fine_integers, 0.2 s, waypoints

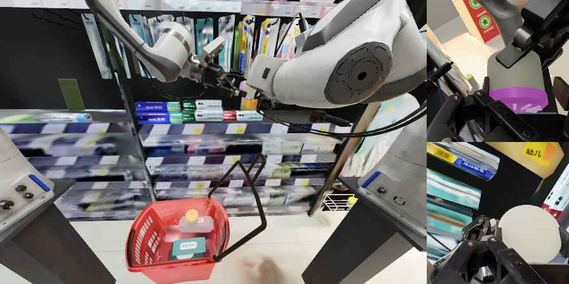R 214 -162 209, 99 5 -15, -11 -43 -90, 60. L 216 -138 202, -35 -89 -28, -81 44 -37, 75. Camera -306 2 268, 88 -3 -48, -2 -100 1
21369,-16159,20889,-16717,10062,-13863,5987,21577,-13776,20206,7756,-18550,10740,7481

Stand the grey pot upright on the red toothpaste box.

21354,-16116,20946,-16705,10045,-13855,2021,22039,-15176,19637,7802,-18488,11050,3311
